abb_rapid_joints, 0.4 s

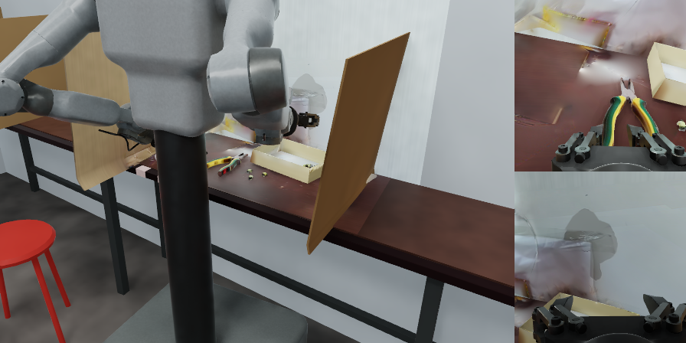R joints 48 -68 -148 136 12 10 8, 294 -208 226, 95 15 -27, 16 -99 1, 89. L joints 110 -70 -24 -120 -21 13 0, 281 140 63, 78 -30 -55, -19 -95 25, 31. Camera -869 -678 604, 81 43 -40, 47 -89 0
T_ROB_R: MoveAbsJ [47.7,-67.6,-147.8,136.1,11.8,10.4,8.2], vmax, fine, tool0;
T_ROB_R: g_MoveTo 89.4;
T_ROB_L: MoveAbsJ [110.1,-70.1,-23.9,-119.9,-20.6,13.4,-0.1], vmax, fine, tool0;
T_ROB_L: g_MoveTo 31.5;

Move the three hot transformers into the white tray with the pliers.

T_ROB_L: MoveAbsJ [110.2,-69.4,-23.0,-119.6,-21.6,13.4,-0.9], vmax, fine, tool0;
T_ROB_L: g_MoveTo 31.3;
